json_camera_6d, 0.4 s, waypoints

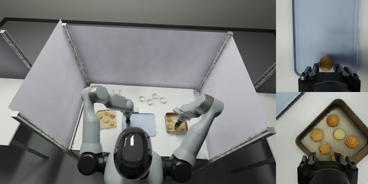R 348 304 1406, -1 56 83, 69 -60 41, 54. L -84 270 1426, -1 56 83, -2 83 -56, 38. Camera 1387, 1 -56 -83
{"right": {"position": [0.348, 0.304, 1.406], "rotation": [-0.727, -0.573, 0.378, 0.687, -0.599, 0.412], "gripper": 0.054}, "left": {"position": [-0.084, 0.270, 1.426], "rotation": [1.000, 0.016, -0.004, -0.016, 0.826, -0.564], "gripper": 0.038}}

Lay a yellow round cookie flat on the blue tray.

{"right": {"position": [0.346, 0.306, 1.413], "rotation": [-0.734, -0.570, 0.370, 0.680, -0.612, 0.405], "gripper": 0.053}, "left": {"position": [-0.079, 0.274, 1.432], "rotation": [1.000, 0.017, -0.004, -0.016, 0.826, -0.564], "gripper": 0.034}}
